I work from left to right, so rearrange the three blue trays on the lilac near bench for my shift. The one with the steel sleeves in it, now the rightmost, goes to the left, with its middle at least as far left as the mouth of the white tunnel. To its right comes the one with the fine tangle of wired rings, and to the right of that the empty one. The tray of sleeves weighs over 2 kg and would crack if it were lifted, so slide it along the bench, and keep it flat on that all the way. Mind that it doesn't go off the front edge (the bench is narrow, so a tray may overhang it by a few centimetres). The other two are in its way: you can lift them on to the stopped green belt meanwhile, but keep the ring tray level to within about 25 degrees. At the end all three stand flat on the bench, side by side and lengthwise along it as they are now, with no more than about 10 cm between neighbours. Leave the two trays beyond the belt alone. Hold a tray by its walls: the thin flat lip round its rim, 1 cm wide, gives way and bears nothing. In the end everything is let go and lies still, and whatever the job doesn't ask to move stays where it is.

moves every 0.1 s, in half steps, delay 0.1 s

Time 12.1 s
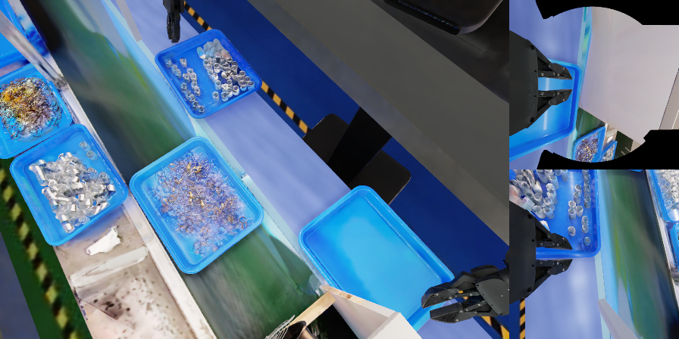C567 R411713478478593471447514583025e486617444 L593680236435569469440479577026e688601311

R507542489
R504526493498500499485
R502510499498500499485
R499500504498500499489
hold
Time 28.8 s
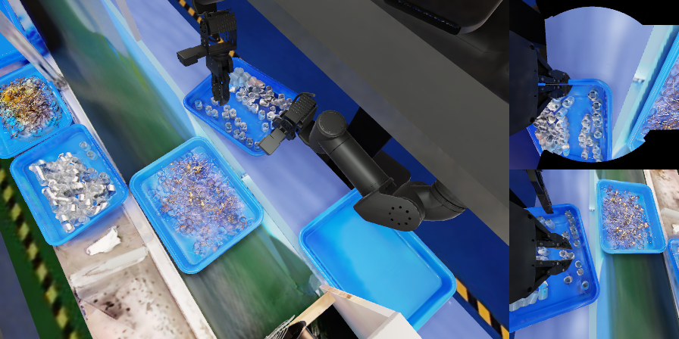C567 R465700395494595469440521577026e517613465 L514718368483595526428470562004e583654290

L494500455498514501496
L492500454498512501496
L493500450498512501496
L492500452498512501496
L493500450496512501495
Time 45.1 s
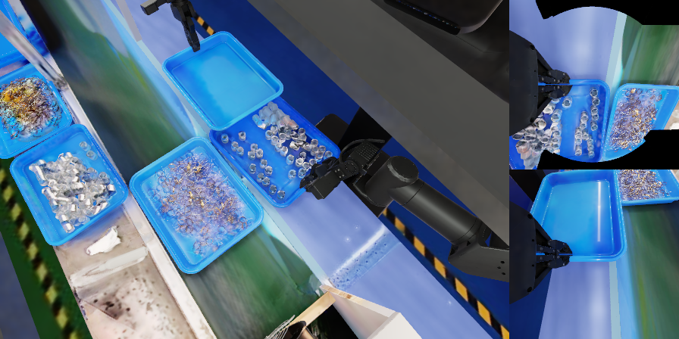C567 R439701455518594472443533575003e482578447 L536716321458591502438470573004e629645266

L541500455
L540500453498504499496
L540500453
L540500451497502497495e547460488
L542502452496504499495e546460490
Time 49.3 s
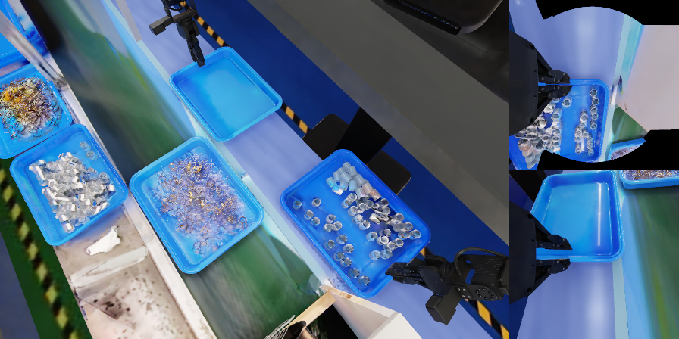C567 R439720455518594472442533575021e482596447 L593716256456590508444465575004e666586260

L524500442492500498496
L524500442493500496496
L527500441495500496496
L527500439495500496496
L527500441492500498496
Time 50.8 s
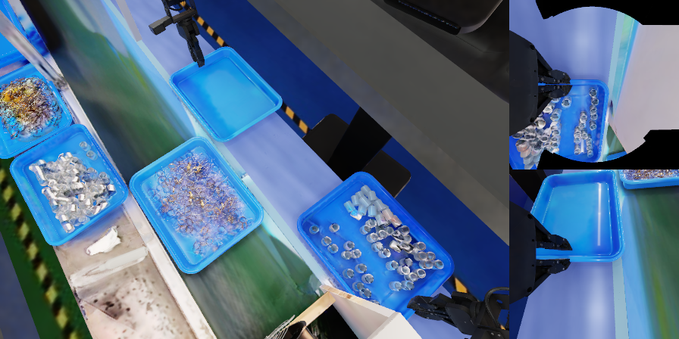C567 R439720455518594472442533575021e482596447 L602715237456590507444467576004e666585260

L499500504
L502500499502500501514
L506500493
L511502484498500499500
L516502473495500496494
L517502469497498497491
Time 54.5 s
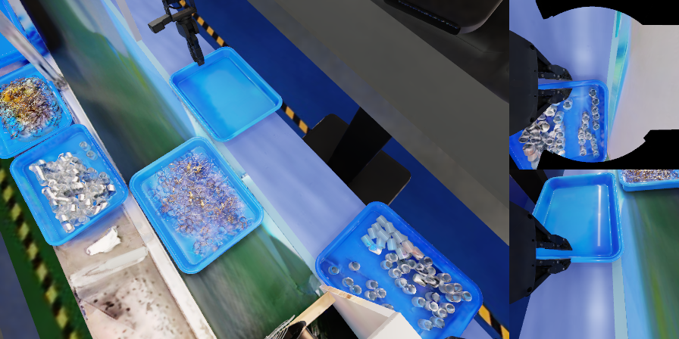C567 R437715456517594471442533575021e482593447 L621711210459591505443470576021e665587259

R484436489 L481432516497498503500
R483460448 L442458561496498507500
R479482419 L413482596496498507500
R483494398 L400496624498500508500
R479496395 L401494620495498509500
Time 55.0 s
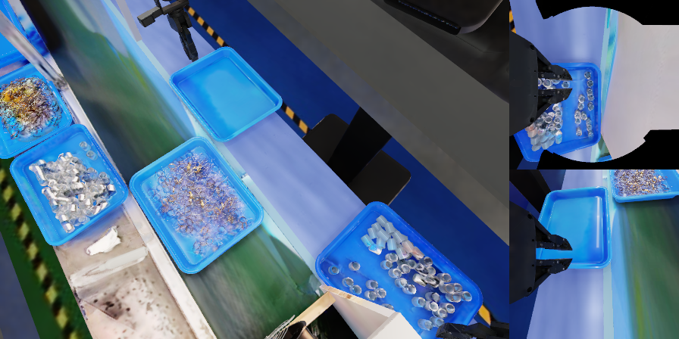C567 R434706445518595473443532576021e481586447 L606702225455589499442472577021e668577263

R482498393498498499500 L403494620497498510500e496486499
R482498391 L404494621500498508500e490498491
R479496388 L406496622498498508500
R478496390 L400496622497498510500
R478496390 L401498626500500508500
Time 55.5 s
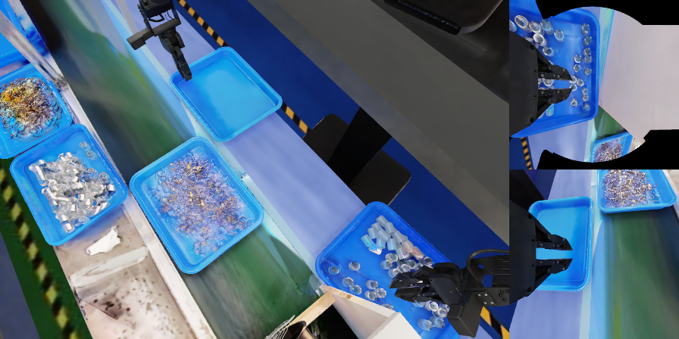C567 R431707421519595475443532576021e479592444 L582700253449586492441473576021e666580262

R479494388 L401496624500500508500
R479494388 L400494624497498510505
R479494388 L401494624497498510505
R478494390496500501500 L399494617500498508500
R478492390 L398496607500498508500
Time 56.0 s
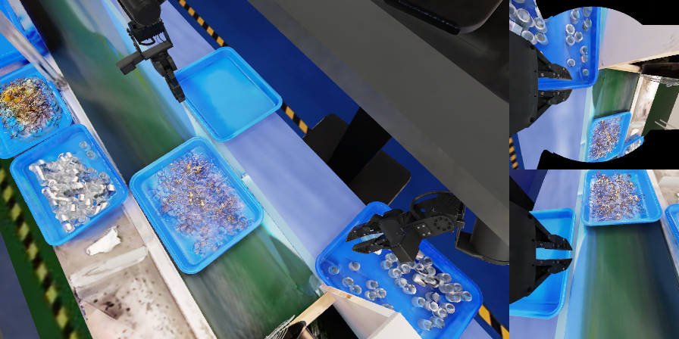C567 R427707397519595475442532575021e475605436 L557700281445582486441474576025e659605258

R479492388496500501505 L390498584500500508500
R480492391498498499505 L389502565500500508500e429636532
R482494391 L381502532498498508500e423618537
R483494389 L380506513498496506500
R483494396 L371508485496496505500
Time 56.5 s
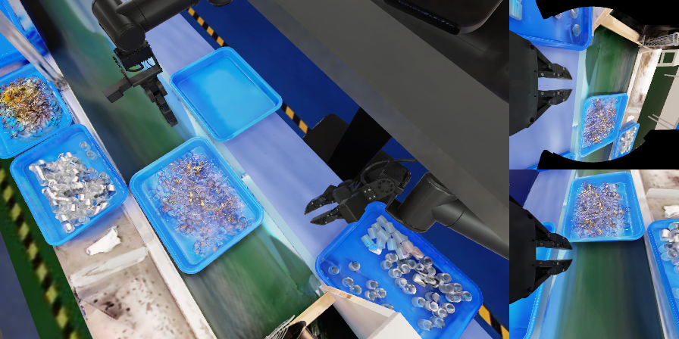C567 R423707372520595475442532575026e470614417 L529700295441579484442472576026e639635262

R485494396 L366508467496498505500
R486494407 L363508448496498505500
R490492416 L361510441496498505500e398530516
R494494453 L366510438496496505500e399524520
R498494479 L371510442497496503500
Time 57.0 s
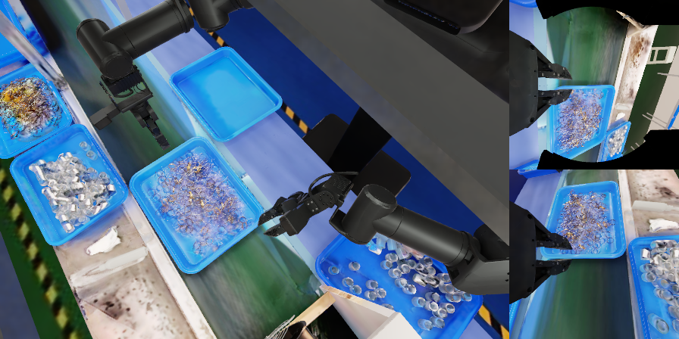C567 R421706352520595474442533574026e467615400 L495704284438576481442472576026e615646265

Re495484496 L395506452
R499498496e494482498 L419502463499498504500
R493498509 L458502480
R495498505 L488502492
hold
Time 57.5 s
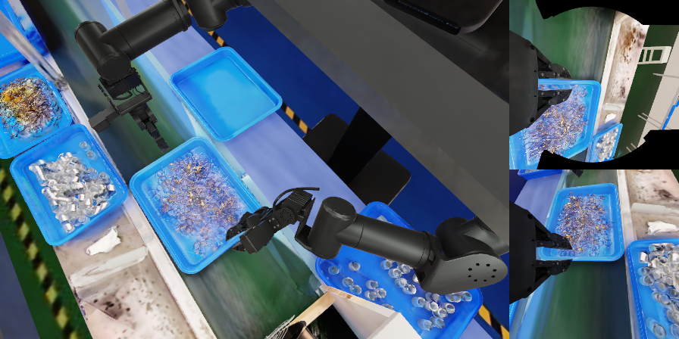C567 R420706352520595474442533575026e466613399 L479705276437575479441472576026e601646267

hold
hold
hold
hold
hold
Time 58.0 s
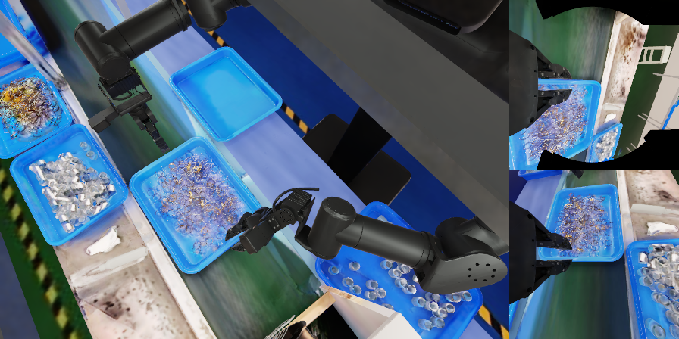C567 R420706352520594474442533574026e466613399 L479705276437575479441471576026e600647267

hold
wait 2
R502516501 L496516505
R504534499 L495532509
R513548497 L498546514
R517550492 L498548516
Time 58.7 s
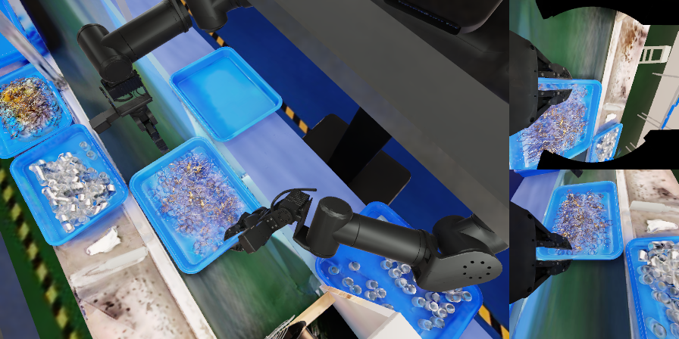C567 R420711352519595474442532575026e466614397 L477710277436574479441471576026e599648269

R517546490 L498546516
R516544488 L498546514
R512528493501498498474 L502530509501500498474
R509512498501498498474 L503512505501500498474
R504504501501500498482 L501502502500500500482
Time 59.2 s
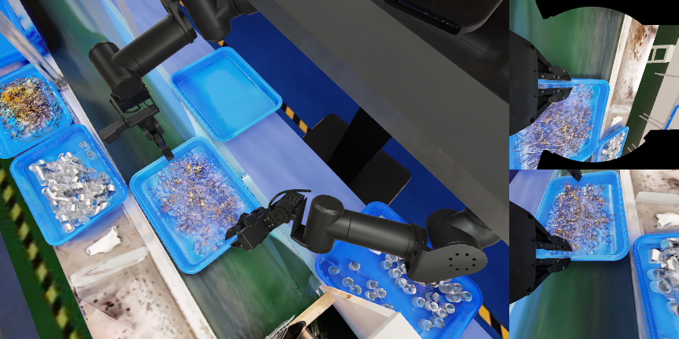C567 R422718350520595474442533574003e468617394 L477717279437575479441471576003e598650272

R504502499
R502502499
R502502499
R502482499 L501480502
R502462499 L501460502
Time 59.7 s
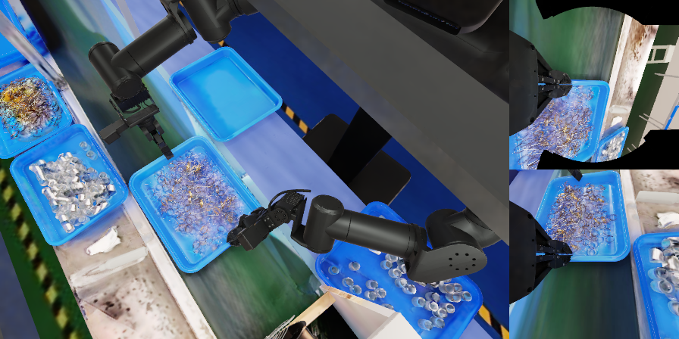C567 R423718351520595475442532575003e467617395 L477717280437575479441472575003e598649272

R499442496 L496440499
R498432493 L495430496
R496434493e489466526 L493432496
R494440490e488464520 L493438494e501498496
R495464495 L495462496e501502502
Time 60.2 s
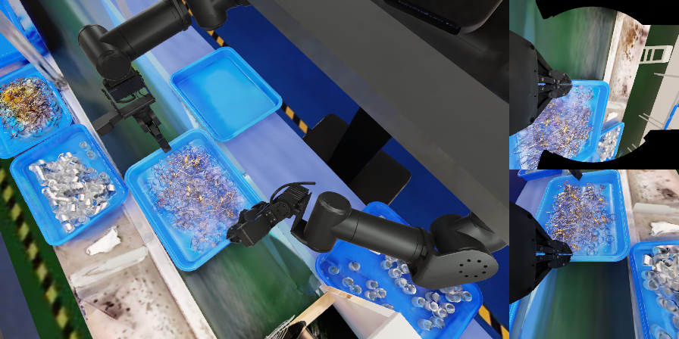C567 R423704351521595475442533575003e466612399 L477703280437575479441472576003e598647269

R495484495 L496484499
R499496498 L498494501
R499494498 L498494501
R499494496 L498494501
R499494498 L498496501
R499496496 L498496499
R499496496
R499498498
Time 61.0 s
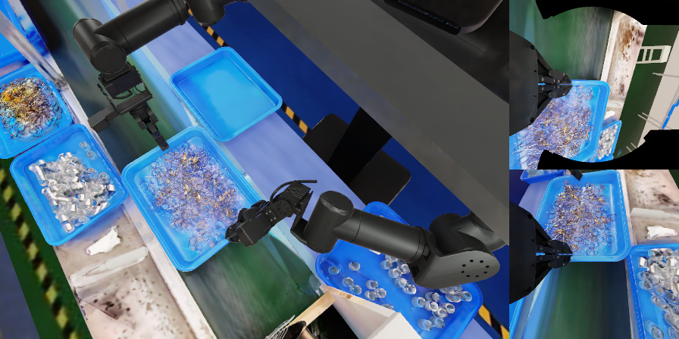C567 R422702350520595475442532575003e465610400 L477701279437575479441472576003e599648269

hold
hold
hold
R526502505 L525500509
R551502512 L550502516
R580506526 L577506528
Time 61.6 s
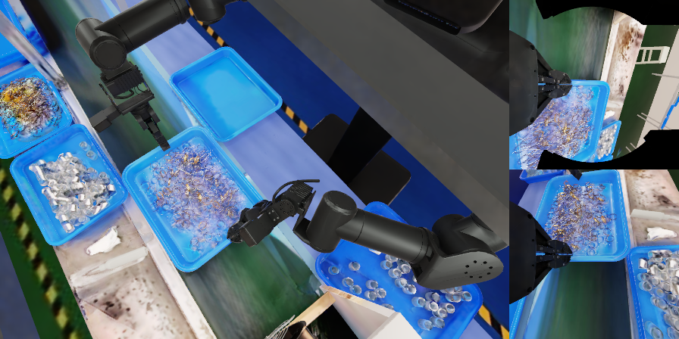C567 R427702351519595475442532575003e467611407 L481701280437574478441472575003e604648269

R597510531 L595506532
R608514536e533490615 L606508537499500498497
R610516538501498498497e530466608 L608510538
R614514546 L609512542
R615514542 L611512541e599492517
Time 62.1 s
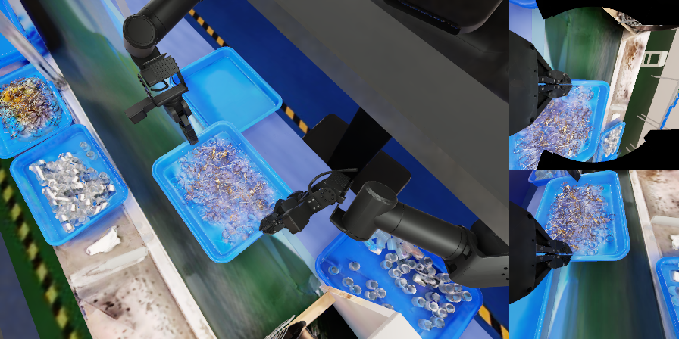C567 R451703357519594473442533574004e474609430 L506701287437574477440473575003e625647268

R616512540 L611510541e599486519
R614512540501496496497 L611510541
R614510540 L611508541
R613512541 L611510541
R615510542 L611510541
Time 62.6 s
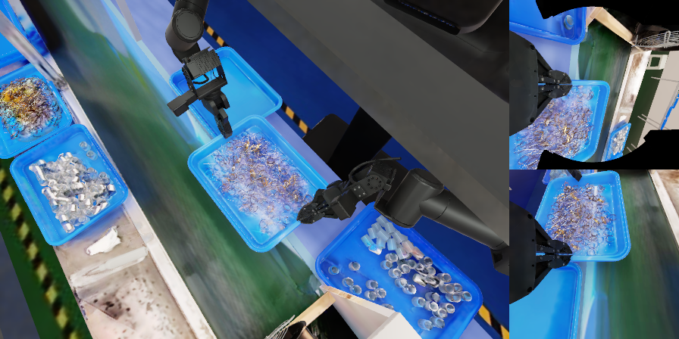C567 R477704364520594472441534573003e479595444 L533702294437574476440473575003e648640270

R615510542 L611510543501502496497
R609510540 L607510542e569450515
R604510537 L603512541e560448515
R576516527 L575520529
R550524520 L550526522
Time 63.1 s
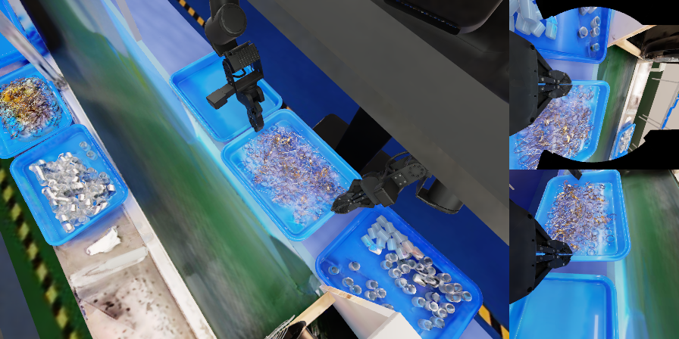C567 R501706372521594473441534573003e481586447 L556704301437574477440473576003e662629272

R528530510 L527532514
R519534507 L518538509
R512538503 L511542507
R508542502 L507544506
R506526502501498498519 L505530505501500498519
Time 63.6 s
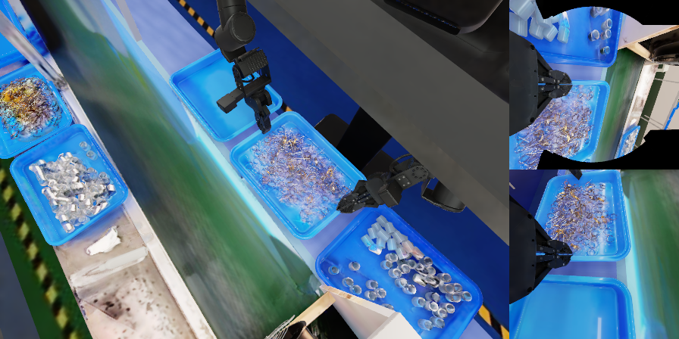C567 R504715373521594473441534573003e481591447 L559712302437574477440473576003e664628274

R505510504501498498519 L505512505501500498519
R506502502500500500516 L505504504501500498516
R501502502500500500506 L506506502499500498506
R505502505 L506506502
R506504508 L508506502
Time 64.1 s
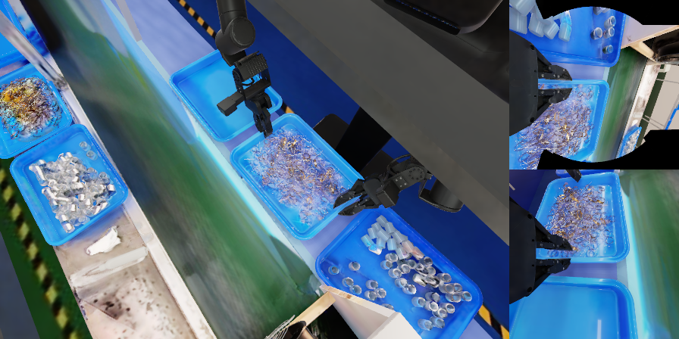C567 R504716372522594473441535573021e481593447 L559713303437575477440473575021e664630275

R502504507 L506506500
R503502505 L504504499
hold
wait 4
R494474507 L506474493
R488448513 L510448486
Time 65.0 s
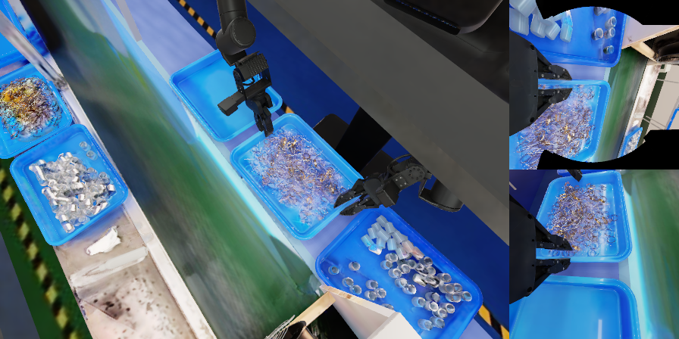C567 R505715374522594474441535573021e481589447 L560712303438575477440474576021e664627273

R471422509499500502519 L505420472502500501519
R460406503499498504519 L500406461501500502519
R457416499499498504531 L493412459499500504531
R460430495499498504522 L491428464499500502522
R476462496498498501514 L491458479499500502514
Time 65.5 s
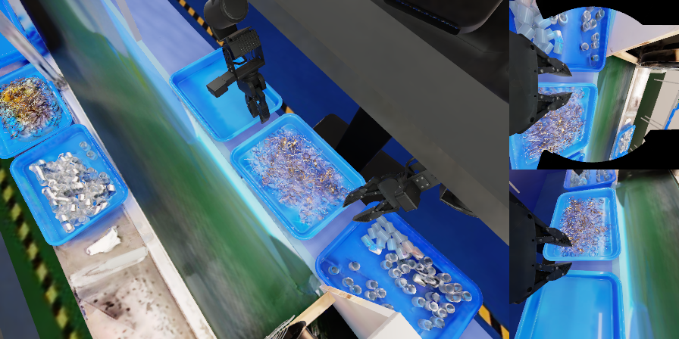C567 R498695376522594474441534573052e483572447 L562693295439576478440474575052e665614265

R489486495498500501505 L492482492499500502505
R497498497 L496496499
R497498497 L496496499
L496496499
L496496499
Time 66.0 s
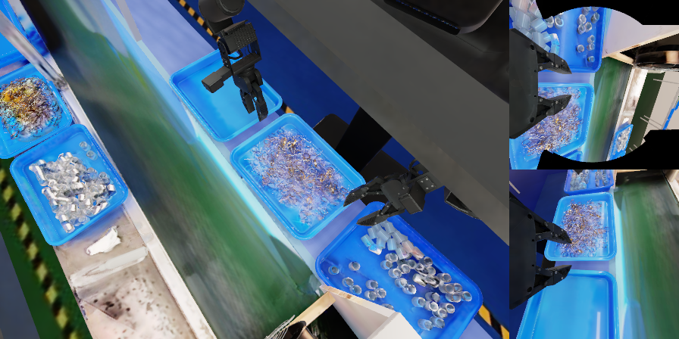C567 R496694375522594473441535573056e484569447 L561691294438575477440473575056e665611263

hold
hold
hold
hold
hold
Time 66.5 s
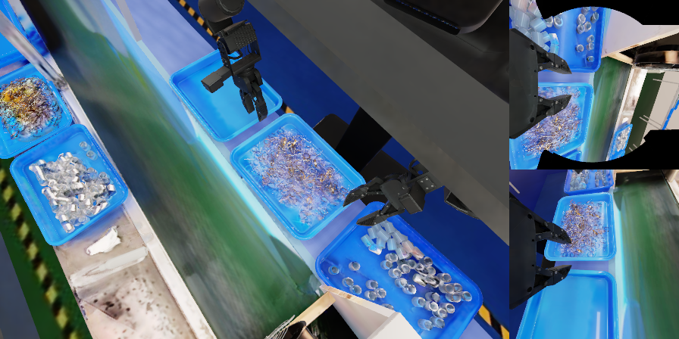C567 R496694375522594473441535573056e484569447 L561691294438575477440473575056e665611263

hold
hold
hold
hold
hold
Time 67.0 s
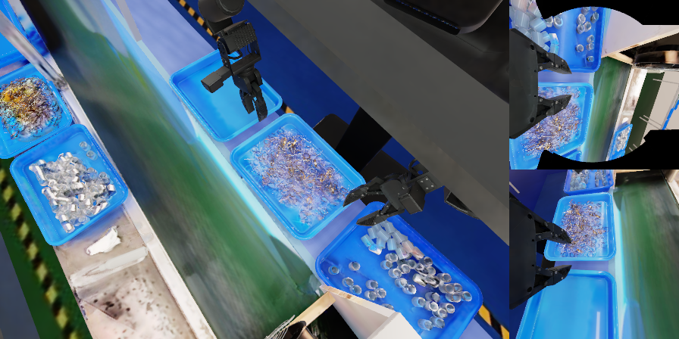C567 R496694375522594473441535573056e484569447 L561691294438575477440473575056e665611263

hold
hold
hold
hold
hold
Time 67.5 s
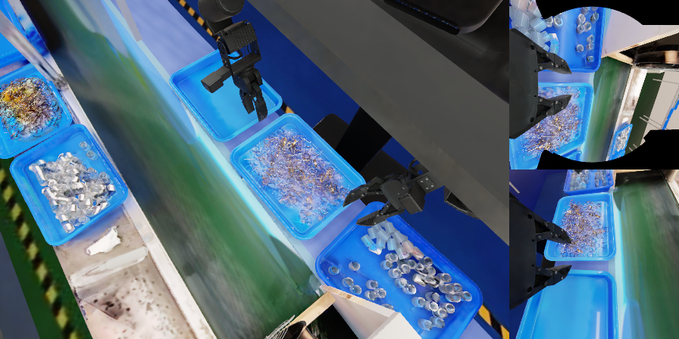C567 R496694375522594473441535573056e484569447 L561691294438575477440473575056e665611263

done
